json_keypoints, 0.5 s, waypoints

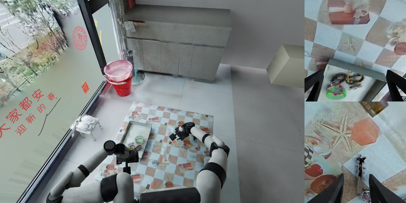R 512 -207 14, -1 0 -100, 90 43 -1, 36. L 309 196 148, 2 4 -100, -2 100 4, 89. Camera -87 42 1148, 67 -3 -74, -9 -100 -3
{"right": {"points": [512.4, -206.8, 134.5, 486.2, -218.6, 14.6, 537.0, -194.8, 14.3]}, "left": {"points": [306.7, 191.2, 267.7, 307.9, 250.3, 149.8, 309.8, 141.0, 145.8]}}

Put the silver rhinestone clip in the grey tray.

{"right": {"points": [513.0, -204.6, 130.1, 504.0, -207.7, 10.0, 522.1, -199.3, 10.1]}}
